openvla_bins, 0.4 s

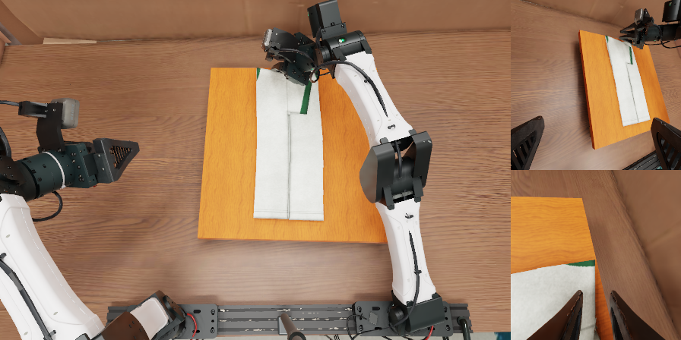R 54 -255 886, -60 -9 80, 24 -97 8, 26. L -242 -33 612, 50 -33 80, 85 1 -52, 97. Camera 888, -4 -33 -94

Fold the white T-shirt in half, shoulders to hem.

128 128 128 128 128 128 66 128 128 128 130 128 129 255
